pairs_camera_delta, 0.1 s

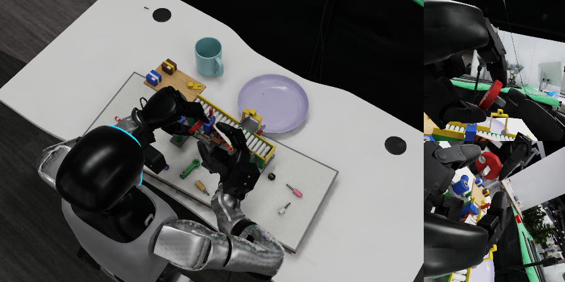R 0 -14 1324, -65 -75 -13, 65 -64 40, 52, tips -12 52 133, -11 115 131, -48 45 62. L -30 -36 1341, 73 20 66, -66 48 58, 39, tips 5 -64 132, 5 -109 131, -40 -46 63. Camera 1383, 0 -50 -86

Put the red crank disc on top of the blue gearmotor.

R: position x=+0 y=+0 z=+0 rotation rx=+0.0 ry=+0.1 rz=+0.0 grip=+5 thumb thumb_x=+0 thumb_y=+0 thumb_z=+0 index index_x=+0 index_y=-1 index_z=+0 | L: position x=-9 y=-10 z=+11 rotation rx=+6.9 ry=-8.0 rz=+3.1 grip=-39 index index_x=+0 index_y=+0 index_z=+0
